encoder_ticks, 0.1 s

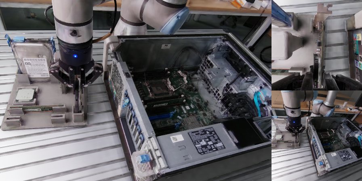R joints 34 -89 129 -131 -89 -49, 344 -266 78, 1 0 -100, 11 99 0, 16. Camera 725 -294 502, -60 33 -73, 30 94 18
2434,1040,3512,561,1032,1488,16

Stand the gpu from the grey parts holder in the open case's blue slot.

2434,1019,3498,595,1032,1488,0
